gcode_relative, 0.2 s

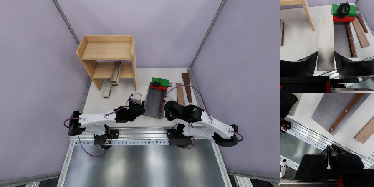R 88 -168 210, 44 34 -83, 44 -89 -12, 0. L 185 27 206, 86 -28 -43, -28 -96 8, 60. Camera -180 11 964, 52 1 -85, -1 -100 -1

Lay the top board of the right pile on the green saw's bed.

T2 G91 G1 X-16.6 Y-44.0 Z-22.3 A0.3 B0.1 C-4.8 S47.3
